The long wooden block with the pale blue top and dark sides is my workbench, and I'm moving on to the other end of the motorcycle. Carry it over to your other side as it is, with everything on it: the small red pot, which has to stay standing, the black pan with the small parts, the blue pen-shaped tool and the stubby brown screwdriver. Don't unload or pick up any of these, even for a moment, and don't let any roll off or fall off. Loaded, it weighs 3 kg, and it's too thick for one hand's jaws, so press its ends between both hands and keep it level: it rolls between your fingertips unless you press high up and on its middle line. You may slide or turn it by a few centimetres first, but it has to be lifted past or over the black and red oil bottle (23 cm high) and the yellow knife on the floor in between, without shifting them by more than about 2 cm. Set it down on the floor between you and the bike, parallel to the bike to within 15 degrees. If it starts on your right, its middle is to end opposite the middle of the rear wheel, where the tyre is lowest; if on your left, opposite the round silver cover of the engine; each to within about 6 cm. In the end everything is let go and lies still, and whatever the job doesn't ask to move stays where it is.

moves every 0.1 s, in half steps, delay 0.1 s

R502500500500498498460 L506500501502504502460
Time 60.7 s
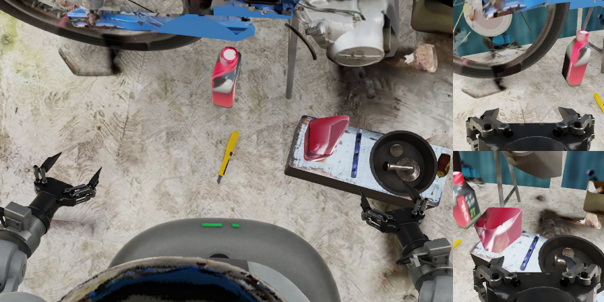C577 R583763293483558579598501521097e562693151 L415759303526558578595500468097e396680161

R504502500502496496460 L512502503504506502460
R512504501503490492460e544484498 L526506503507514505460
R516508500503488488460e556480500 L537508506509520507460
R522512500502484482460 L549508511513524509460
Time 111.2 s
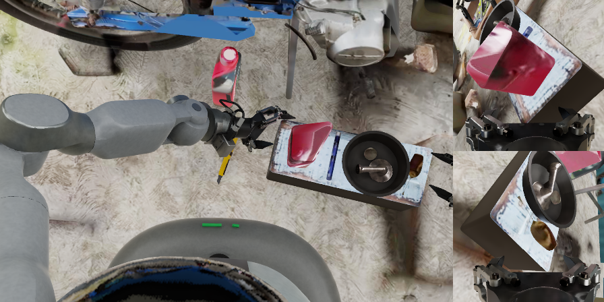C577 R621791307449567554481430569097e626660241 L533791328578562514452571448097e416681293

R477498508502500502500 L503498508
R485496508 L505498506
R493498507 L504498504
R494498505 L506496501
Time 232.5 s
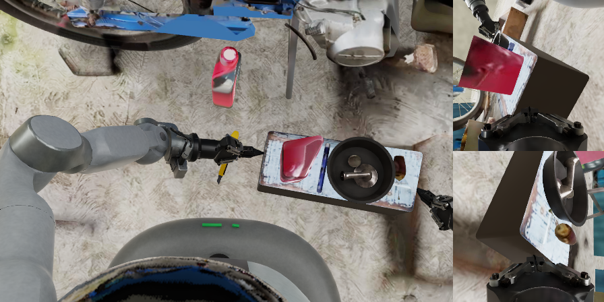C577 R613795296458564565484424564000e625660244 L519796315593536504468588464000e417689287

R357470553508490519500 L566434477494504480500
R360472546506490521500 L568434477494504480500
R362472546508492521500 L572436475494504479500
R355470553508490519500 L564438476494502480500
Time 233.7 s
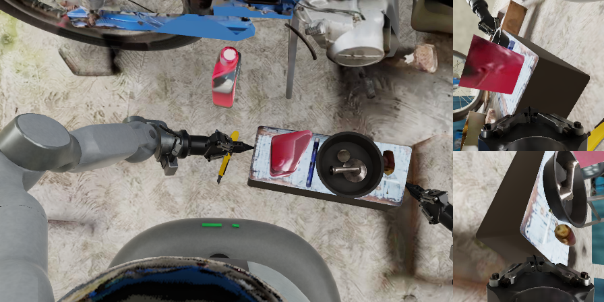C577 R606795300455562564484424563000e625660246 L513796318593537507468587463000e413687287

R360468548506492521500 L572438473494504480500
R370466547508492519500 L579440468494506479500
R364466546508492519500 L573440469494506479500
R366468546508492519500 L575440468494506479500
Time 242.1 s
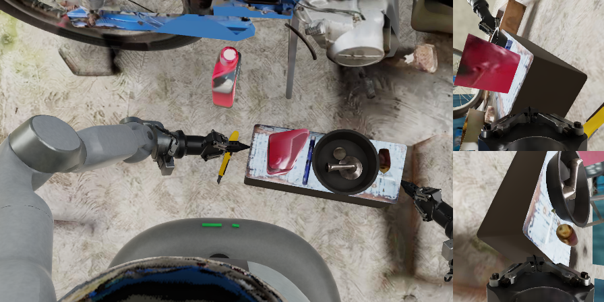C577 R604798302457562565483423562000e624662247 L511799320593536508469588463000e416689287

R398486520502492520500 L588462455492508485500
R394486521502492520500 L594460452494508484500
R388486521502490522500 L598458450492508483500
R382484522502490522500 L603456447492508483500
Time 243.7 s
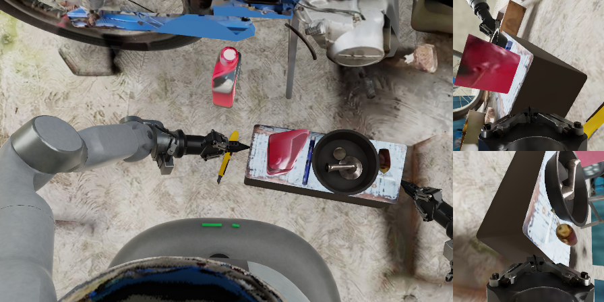C577 R604798301455561565485423562000e623663247 L511799319593536507469588464000e417689287

R366482526502490518500 L615452442492508483500
R366482526504490518500 L615452442492508483500
R366482526504490518500 L615452442492508483500
R366482526502490518500 L615452442492508483500
R366482526502490518500 L615452442492508483500
R366482526504490518500 L615452442492508483500
R366482526504490518500 L615452442490508483500
R366482526504490518500 L615452442490508483500
R366482526504490518500 L615452442492508483500
R500500500500500500500 L500500500500500500500
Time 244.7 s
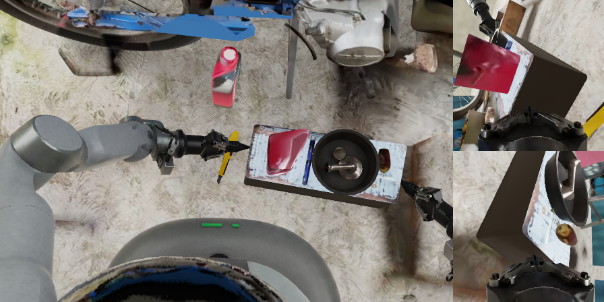C577 R604798301455561565485423562000e623663247 L511799319593536507469588464000e417689287

hold
R488498503 L510494495
R488498503 L510494495
R498498500 L502496496
R504500500 L496496496
R508500499498498502500 L492496499502502498500
R508500499 L490500499
R510500499496494504500 L486502499506502497500
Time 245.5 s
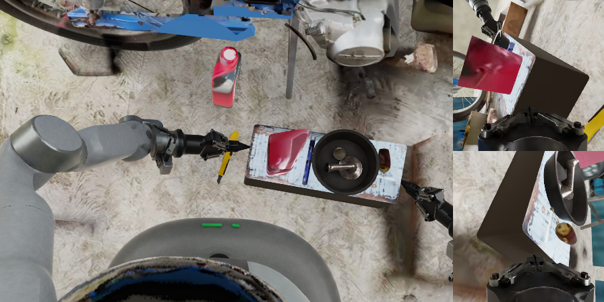C577 R605797301453561564485423563000e623664247 L510797319594534506470588464000e417689287

R514502497495492507500 L484502500510502495500
R514504499496494502500 L486506501506502497500
R506504497494492505500 L494506501508502497500
R500502498491488509500 L496502502513504493500
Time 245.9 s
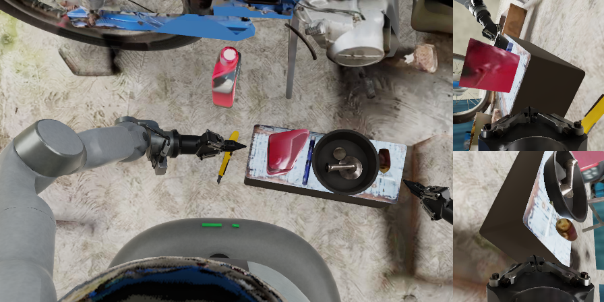C577 R607797301448561560485425564000e622665248 L508797320595531507472591469000e418691286

R504502504493488507500 L496506498514504495500
R504504504494490505500 L494508501512502497500
R500504500494494503500 L496502500508502497500
L498504498
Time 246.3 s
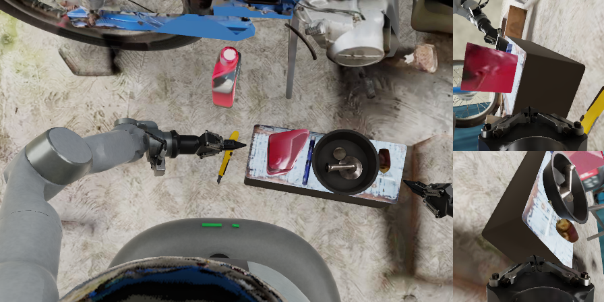C577 R607798301441562553485428567000e620668250 L508797320596526508476594477000e420694283

hold
hold
L498502496
L498502496
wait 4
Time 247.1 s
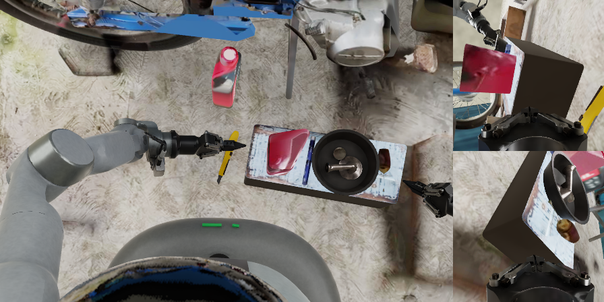C577 R607798301441562552484428568000e620668250 L508798320596526507476595478000e422695283

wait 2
Le525494514
Le553486525
L502504496e567486527
L499506494
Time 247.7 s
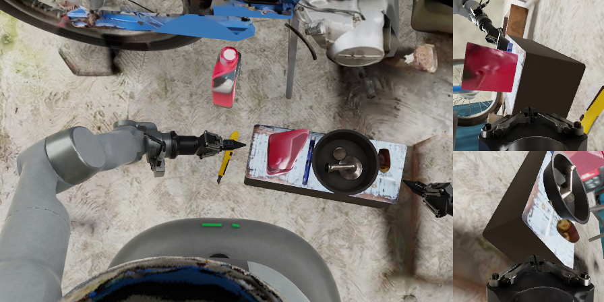C577 R607798301441562552484428568000e620668250 L508797321596525509478595478000e426693286

L497506492
hold
L501496506
L500498504
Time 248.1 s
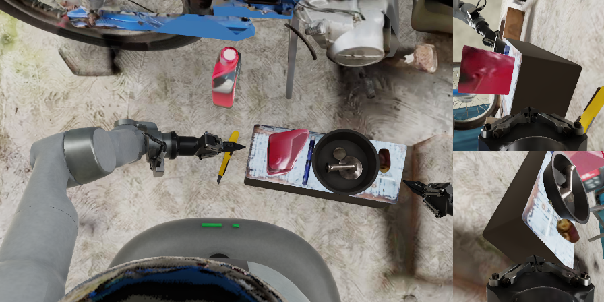C577 R607798301441562552484428568000e620668249 L508798320596526507476595478000e431692287

L500498504
L502498504
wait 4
Re511504473
Re521504446
R509492509e523506429
R512488515504504502500e519510426
R510486519506504501500e513516426
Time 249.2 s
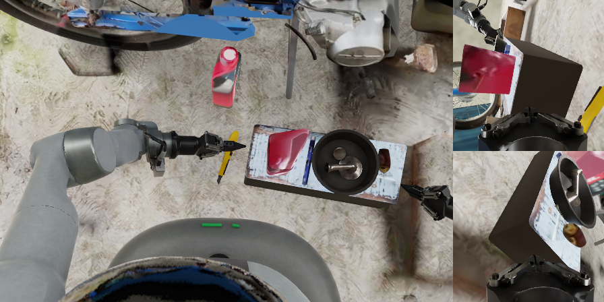C577 R606800298440563549482430569000e623669240 L508798320596526507476595478000e431692287

R512486523506506501500e507520429
R510486523506506501500
R510486523506506499500
R507494507
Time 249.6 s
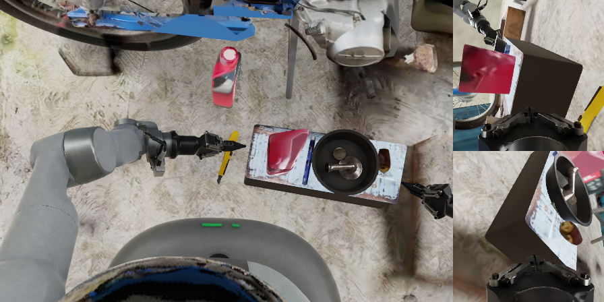C577 R607798300440562551484428568000e624673229 L508798320596526507476595478000e431692287

hold
hold
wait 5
Re497492530
Re494484559
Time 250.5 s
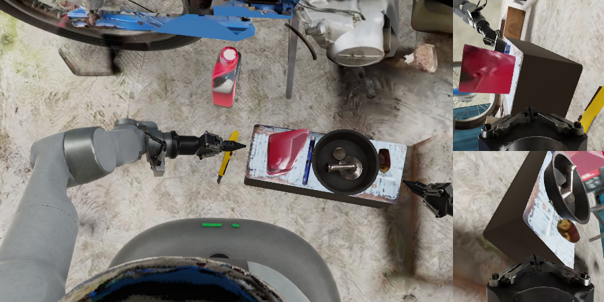C577 R608798301441561553485428567000e624672230 L508798320596526507476595478000e431692287

R495508488496496500500e489486571
R492514479494494501500e481492572
R496512482496494498500
R496512484496494496500
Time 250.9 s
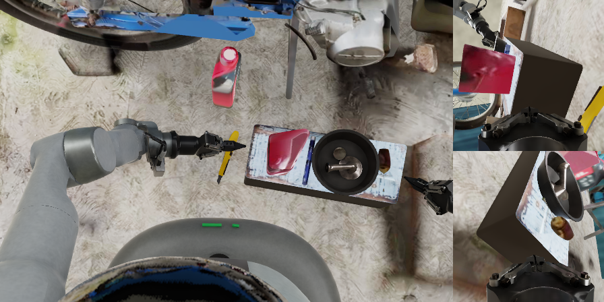C577 R607797302441561553486427567000e623669242 L508798320596526507476595478000e431692287

R500504496
hold
hold
hold
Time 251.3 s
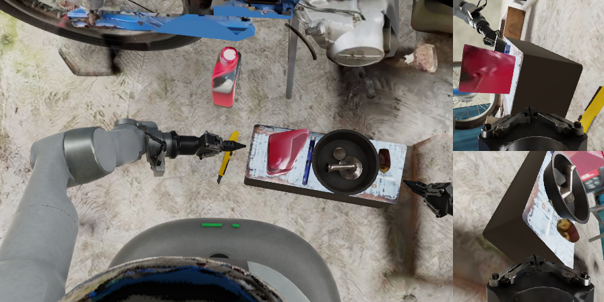C577 R607798301441562552484428568000e622669243 L508798320596526507476595478000e431692287

R498502498e498502504
R495506492498500502500e495504511
R491510487496502504500e488510519
R490512483e483512530
R494514480496500502500e478514536
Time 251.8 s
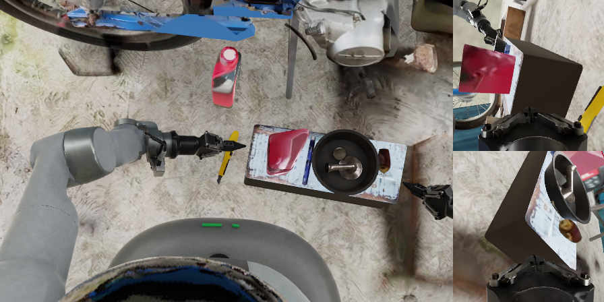C577 R607799300441561552486429569000e621670246 L508798320596526507476595478000e431692287

R500512480e474518539
R509508485e472516541
R516502496498496496500e470514541
R518498502499496494500e472510541
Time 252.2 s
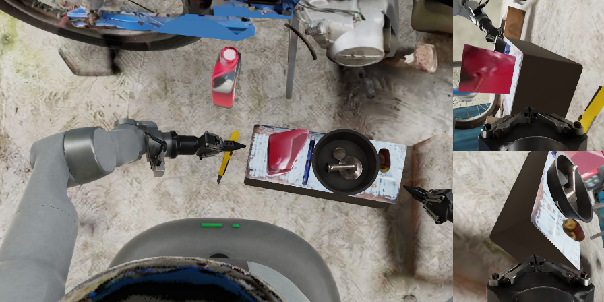C577 R608800298441561552488429569000e616673253 L508798320596526507476595478000e431692287

R517492508502496496500e475508535
R513494507502494496500e480508524
R507494509e488504517
R501498506e493500509
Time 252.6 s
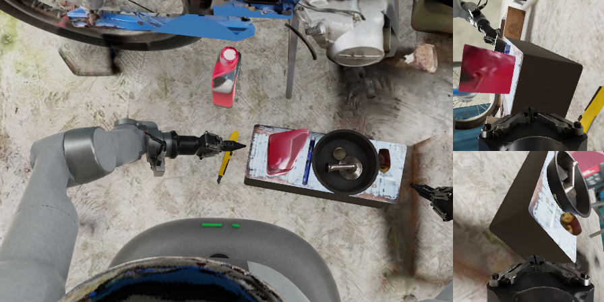C577 R612798299442562552485428568000e612674259 L508798320596526507476595478000e431692287

hold
hold
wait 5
R482498504 L502502500
R467496507 L502502500502500500500
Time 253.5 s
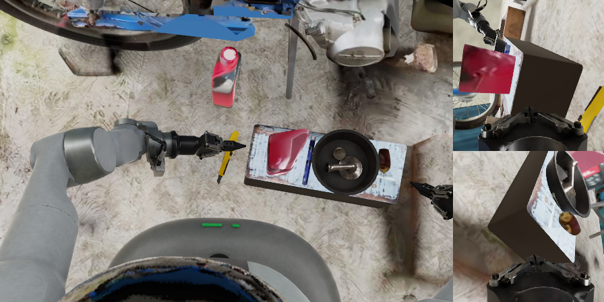C577 R612798300441562552484428568000e611674260 L508798320596526507476595479000e431692287

R463496508 L502504498
R474498503e514476499 L506504495
R484500502e515480492 L512502495e490498501
R491494511 L516500494e488496501
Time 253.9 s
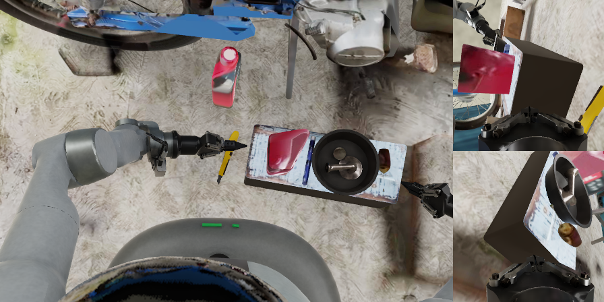C577 R605798300441563551483429568000e612670262 L509798320596526507476595479000e431693287

R487496509 L514496495
R484498506 L515498488
R488498505 L511498491
R484498506500500504500 L515496488
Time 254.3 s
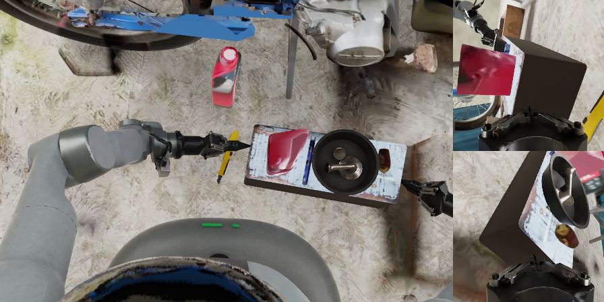C577 R604798301442563552484429568000e613669262 L511798320596527508475595480000e430692287

R481498508 L521494486498502496500
R475496511 L524494483497502494500e497508492
R477498508 L525494485e497506494
R477498508 L525494485
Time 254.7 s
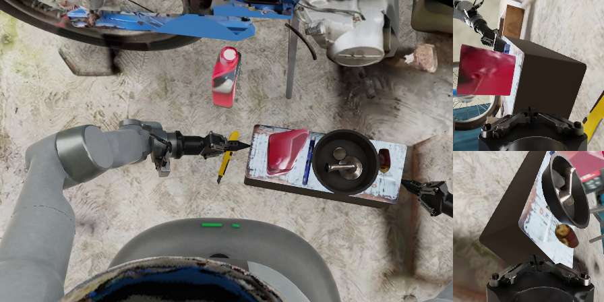C577 R604798301442563552484429568000e613668262 L511798320596526508476595480000e429692287

R477498508 L523494486
R477498508 L523494486
R477498508 L523494486
R477498508 L523494486
R477498508 L523494486
R477498508 L523494486
R477498508 L523494486
R477498508 L523494486
R477498508 L523494486
R477498508 L523494486
R477498508 L523494486
R461494516503498508500 L540486480495504494500
R446492522503496510500 L556478474495504492500
R433488529503496514500 L571468469495504488500
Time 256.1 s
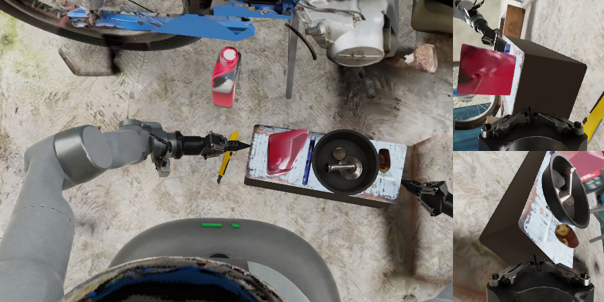C577 R604798301442563552484429568000e613668262 L511798320596527508475595479000e429693287

R419484536506496516500 L587460463494506484500
R417478536506496516500 L589456465494506482500
R417474538506496516500 L589450465494506482500e515498505
R417470538506496516500 L589446465494506482500e509494507
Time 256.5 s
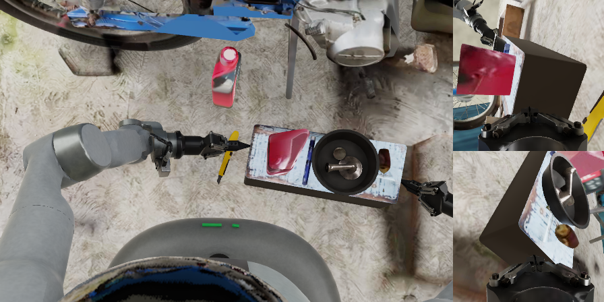C577 R604798301442563551483429568000e613668262 L511798320596527508475595480000e428692288

R418468540506498516500 L591442469492502483500
R416464545506500516500 L592440471494502482500
R414462545506500518500e498476516 L590440473494504482500
R408464543506498518500e498478518 L584442474494504482500
